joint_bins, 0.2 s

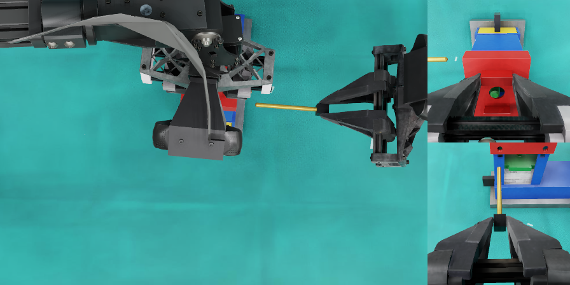R joints -1 -25 71 12 -21 -8, 18 -154 135, 8 89 -46, 100 -9 0, 13. L joints 5 22 -15 -1 83 101, 40 7 166, -1 1 -100, 10 100 0, 34. Camera -160 -6 800, 19 1 -98, 0 -100 -1

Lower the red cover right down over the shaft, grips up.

129 137 124 134 122 123 0 128 129 134 128 121 128 65
